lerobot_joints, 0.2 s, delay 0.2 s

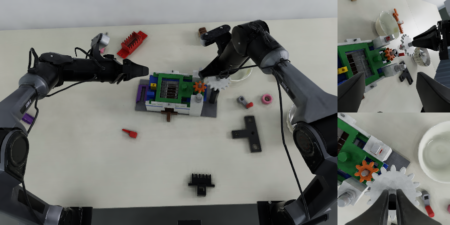R joints 21 108 -88 4 62 -7, 391 -144 170, 20 13 -97, 43 -90 -2, 9. L joints -3 101 -65 -75 60 56, 374 89 217, 24 -85 -48, -42 -53 74, 60. Camera -17 -1 830, 40 1 -92, -2 -100 -2
{"right_j1.pos": 21.4, "right_j2.pos": 107.6, "right_j3.pos": -88.2, "right_j4.pos": 3.7, "right_j5.pos": 61.9, "right_j6.pos": -6.9, "right_grip.pos": 9, "left_j1.pos": -3.1, "left_j2.pos": 100.9, "left_j3.pos": -65.0, "left_j4.pos": -75.2, "left_j5.pos": 60.3, "left_j6.pos": 56.2, "left_grip.pos": 60}

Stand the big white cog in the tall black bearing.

{"right_j1.pos": 21.6, "right_j2.pos": 107.4, "right_j3.pos": -87.1, "right_j4.pos": 4.3, "right_j5.pos": 62.1, "right_j6.pos": -7.3, "right_grip.pos": 0, "left_j1.pos": -3.1, "left_j2.pos": 100.9, "left_j3.pos": -65.0, "left_j4.pos": -75.2, "left_j5.pos": 60.3, "left_j6.pos": 56.2, "left_grip.pos": 60}
